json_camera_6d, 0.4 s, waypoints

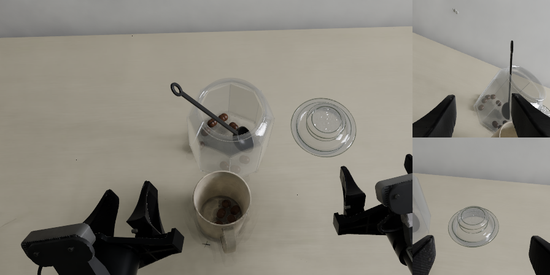R 225 45 771, -17 -64 75, 98 -17 8, 82. L -92 73 710, 13 -76 63, 88 -21 -43, 49. Camera 861, 0 -41 -91
{"right": {"position": [0.225, 0.045, 0.771], "rotation": [-0.079, -0.748, -0.659, 0.982, -0.171, 0.076], "gripper": 0.082}, "left": {"position": [-0.092, 0.073, 0.710], "rotation": [-0.464, -0.614, -0.639, 0.876, -0.210, -0.434], "gripper": 0.049}}

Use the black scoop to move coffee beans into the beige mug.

{"right": {"position": [0.224, 0.045, 0.771], "rotation": [-0.080, -0.747, -0.659, 0.982, -0.172, 0.076], "gripper": 0.082}, "left": {"position": [-0.093, 0.073, 0.706], "rotation": [-0.477, -0.604, -0.639, 0.870, -0.219, -0.442], "gripper": 0.050}}
